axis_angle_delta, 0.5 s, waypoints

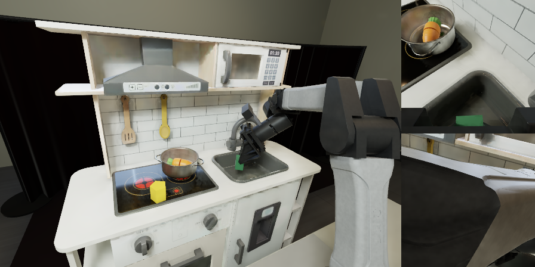R 424 -79 32, 44 59 -67, 79 -61 -1, 35. Camera -28 305 354, 83 -40 -38, -42 -91 5

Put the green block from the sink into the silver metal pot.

position: 0.2 2.7 4.7; rotation: 0.01 -0.12 -0.99 18.2; gripper: 2.7
